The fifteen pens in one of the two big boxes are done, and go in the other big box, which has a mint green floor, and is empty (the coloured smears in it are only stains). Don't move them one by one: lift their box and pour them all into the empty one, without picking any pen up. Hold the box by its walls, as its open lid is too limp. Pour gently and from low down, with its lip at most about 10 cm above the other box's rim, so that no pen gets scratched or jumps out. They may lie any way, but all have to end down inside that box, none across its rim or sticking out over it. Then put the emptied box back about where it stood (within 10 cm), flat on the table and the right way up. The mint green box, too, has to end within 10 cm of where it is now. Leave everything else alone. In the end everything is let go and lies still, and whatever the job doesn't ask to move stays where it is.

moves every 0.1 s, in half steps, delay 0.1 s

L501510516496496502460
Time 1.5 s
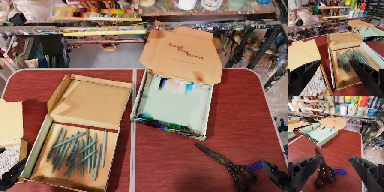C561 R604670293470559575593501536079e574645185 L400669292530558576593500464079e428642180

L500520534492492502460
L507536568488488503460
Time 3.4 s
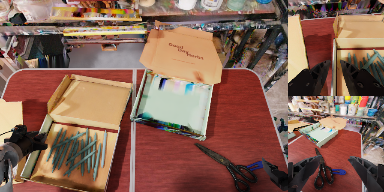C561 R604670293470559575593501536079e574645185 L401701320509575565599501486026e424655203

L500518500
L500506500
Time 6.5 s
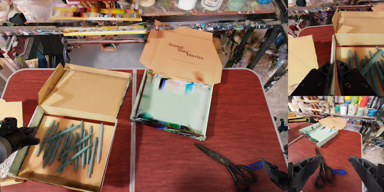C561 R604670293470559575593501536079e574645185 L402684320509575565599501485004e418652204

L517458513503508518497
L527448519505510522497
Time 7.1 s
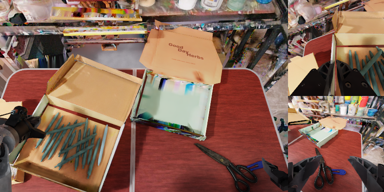C561 R604670293470559575593501536079e574645185 L410670326502573568594522473004e419655211

L587472560505532512497
L593476564506534510497
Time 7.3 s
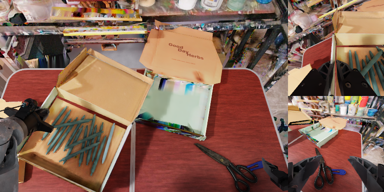C561 R604670293470559575593501536079e574645185 L418666332506571570590527465004e418655216

L605478567506536508497e496504580
L613474571506538508497e506504592
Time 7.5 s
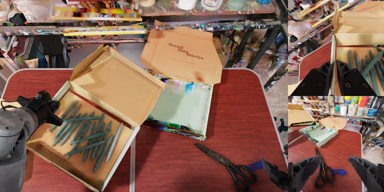C561 R604670293470559575593501536079e574645185 L427664338512571570584530455004e415654223

L623466574508538506497
L621464572508538506497
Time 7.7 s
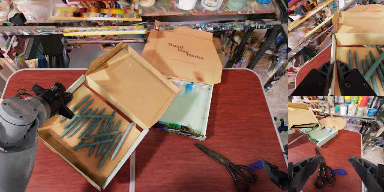C561 R604670293470559575593501536079e574645185 L439662345520570569576533444004e416655232

L625462566508538506497
L625458564508536506497
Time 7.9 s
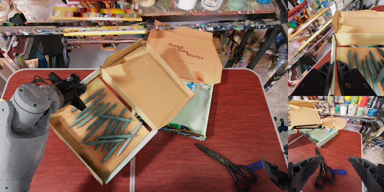C561 R604670293470559575593501536079e574645185 L451658352528568567567536436004e416653242

L631456562508536506497e543480602
L631456560508536506497e554476599
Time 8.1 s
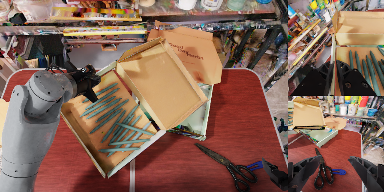C561 R604670293470559575593501536079e574645185 L464654358535567565558539428004e419651252

L636458556508536502497
L634460554510536502497
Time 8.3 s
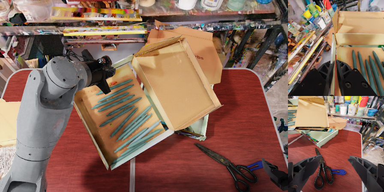C561 R604670293470559575593501536079e574645185 L481649365544566561545543422004e426648264

L634466550510536502497
L634470548510536502497
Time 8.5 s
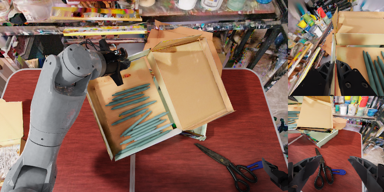C561 R604670293470559575593501536079e574645185 L494645370551564557534546418004e432644272

L632476546510538502497
L632480544510538502497
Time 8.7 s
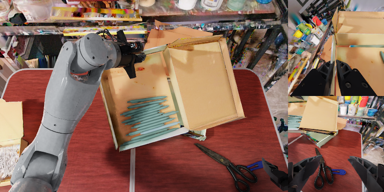C561 R604670293470559575593501536079e574645185 L504643374557563553525548416004e437641277

L624480540514536503497
L618476535516536501497
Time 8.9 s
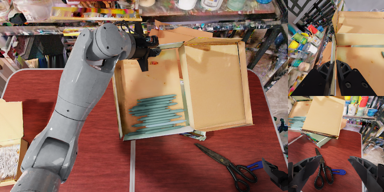C561 R604670293470559575593501536079e574645185 L517641378563561548513552416004e444636283

L603472533520532499497
L593466530524528497497
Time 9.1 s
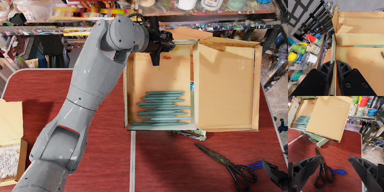C561 R604670293470559575593501536079e574645185 L531638382571557542500560420004e452629288

L579466524524524497497
L569466519524522495497
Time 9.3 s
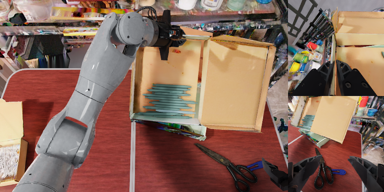C561 R604670293470559575593501536079e574645185 L539634384575552540494567426004e456624290

L553470516522516495497
L543474512520512495497
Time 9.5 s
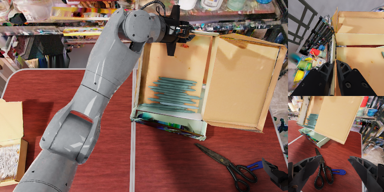C561 R604670293470559575593501536079e574645185 L544632386578548540491571431004e459622291

L530482507516508497497
L520488505510504496497
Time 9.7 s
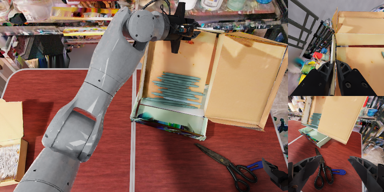C561 R604670293470559575593501536079e574645185 L548629387581543540490577437004e461620292

L510494502506502498497
L506496498
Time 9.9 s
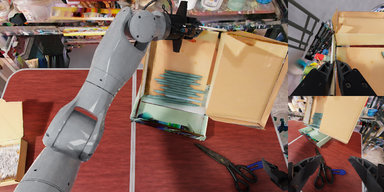C561 R604670293470559575593501536079e574645185 L549628387581542540490578438004e461619292

L504498498
L504498500
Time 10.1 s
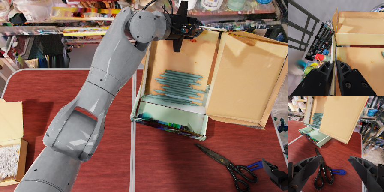C561 R604670293470559575593501536079e574645185 L549628387581542540490578439004e461619292

hold
hold
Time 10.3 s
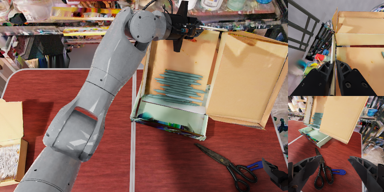C561 R604670293470559575593501536079e574645185 L549628387581542540490578438004e461619292

L504498498
L504498498
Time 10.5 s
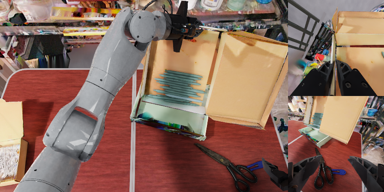C561 R604670293470559575593501536079e574645185 L549628388581542540490578438004e461619292

hold
hold
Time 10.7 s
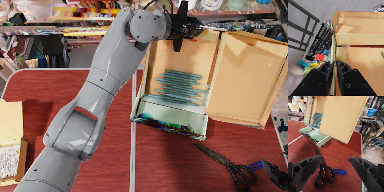C561 R604670293470559575593501536079e574645185 L549628387581542540490578439004e461619292

hold
L502494506508500498497
L501490512514500495497
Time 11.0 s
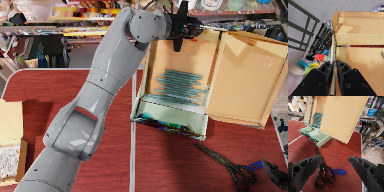C561 R604670293470559575593501536079e574645185 L549627388581541541490579440004e461619292

L499486512522500493497
L497488512528498493497
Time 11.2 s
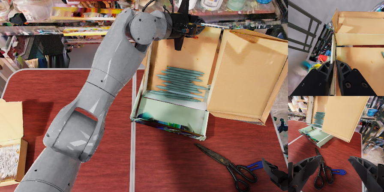C561 R604670293470559575593501536079e574645185 L550625389583535544493585447004e460621291

L498488502530498491497
L498490494530498491497
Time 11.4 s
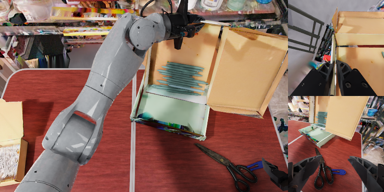C561 R604670293470559575593501536079e574645185 L549624390583529548495589455004e459623290

L491496476530498491497
L488496457528500491497
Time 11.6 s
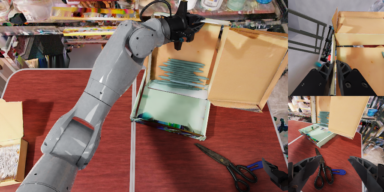C561 R604670293470559575593501536079e574645185 L549622389583518552499595468004e456630287

L487500445526500493497
L487498443526500493497
